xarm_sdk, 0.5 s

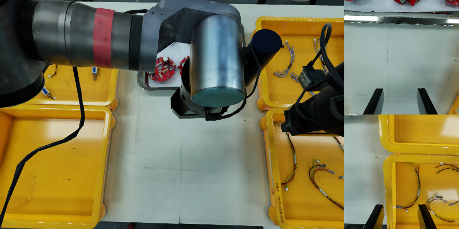R 238 -271 138, -1 0 -100, 4 -100 0, 47. L 277 -43 119, 0 -1 -100, 6 -100 1, 47. Camera 125 11 589, 29 1 -96, 2 -100 -1
right.set_servo_cartesian([238.0, -271.5, 137.9, -179.9, 0.3, 2.2])
right.set_gripper_position(840)
left.set_servo_cartesian([277.1, -42.5, 118.5, 179.6, 0.0, 3.3])
left.set_gripper_position(827)

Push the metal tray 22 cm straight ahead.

right.set_gripper_position(845)
left.set_servo_cartesian([139.3, -26.0, 121.3, 179.9, 0.2, 2.6])
left.set_gripper_position(850)
